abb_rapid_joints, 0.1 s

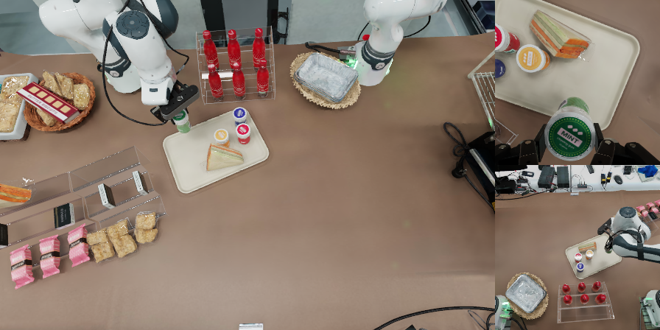R joints 16 -15 27 -145 9 132 -5, 323 297 209, 1 -1 -100, 67 -74 1, 55. Camera 818 540 949, -38 -3 -92, 4 100 -4
MoveAbsJ [16.0,-14.6,26.8,-145.1,8.6,132.3,-5.3], vmax, fine, tool0;
g_MoveTo 55.4;

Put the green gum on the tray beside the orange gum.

MoveAbsJ [19.5,-7.2,33.7,-141.9,6.3,136.4,0.2], vmax, fine, tool0;
g_MoveTo 16.0;
